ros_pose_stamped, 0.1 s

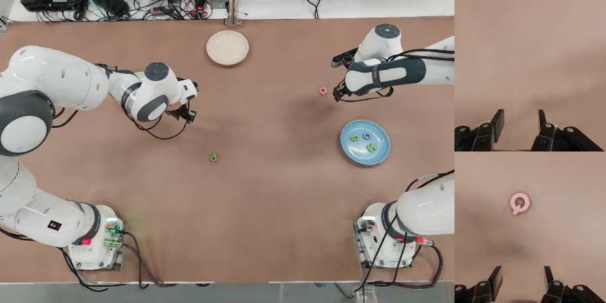R 496 -438 89, -1 -3 -100, 42 -91 2, 51. L 409 218 69, 10 -5 -99, -33 -94 2, 42. Camera -89 30 1057, 34 1 -94, -1 -100 -1
right_pose: {position: {x: 0.4961, y: -0.4375, z: 0.0891}, orientation: {x: 0.976, y: 0.216, z: -0.007, w: 0.013}}
right_gripper: {position: 0.0515}
left_pose: {position: {x: 0.4087, y: 0.2177, z: 0.0686}, orientation: {x: 0.984, y: -0.166, z: 0.055, w: 0.018}}
left_gripper: {position: 0.0420}

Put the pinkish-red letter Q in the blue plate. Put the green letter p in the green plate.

right_pose: {position: {x: 0.5671, y: -0.3973, z: 0.0592}, orientation: {x: 0.981, y: 0.194, z: -0.004, w: -0.001}}
right_gripper: {position: 0.0514}
left_pose: {position: {x: 0.3394, y: 0.1680, z: 0.0778}, orientation: {x: 1.000, y: 0.001, z: 0.025, w: 0.001}}
left_gripper: {position: 0.0422}
